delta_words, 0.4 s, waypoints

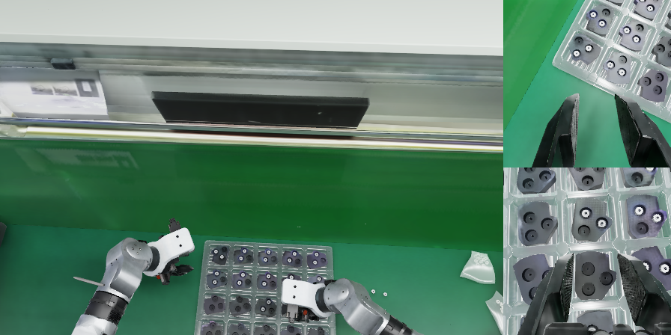R 74 980 213, -62 78 7, 12 0 99, 37. L -141 926 296, 53 82 21, 39 -2 -92, 29. Camera 1013, 0 87 50, 100 1 0

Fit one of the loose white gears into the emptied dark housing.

R right 54 up 19 away 10 tipnear 1 cw 2 tipright 5 close 11 L right 0 tipaway 0 open 1
